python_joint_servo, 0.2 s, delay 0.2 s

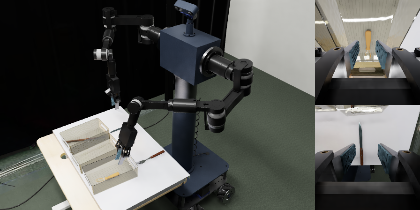R joints -2 47 -97 88 89 59, 424 -238 174, 1 0 -100, -9 -100 0, 43. L joints 10 78 -61 113 -68 -47, 625 121 104, 37 -5 -93, 13 99 0, 33. Torso joints 189. Base. Camera 1209 1198 1280, -51 -65 -56, -79 62 0
right.servo_j([-0.033, 0.818, -1.690, 1.536, 1.551, 1.022])
right.gripper.move(0.043)
left.servo_j([0.171, 1.364, -1.072, 1.979, -1.185, -0.814])
left.gripper.move(0.033)
torso.move(0.189)
base.move(0.000, 0.000, 0.000)

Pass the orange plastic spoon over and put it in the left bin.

right.gripper.move(0.045)
left.servo_j([0.064, 1.303, -1.194, 1.914, -1.263, -0.847])
left.gripper.move(0.034)
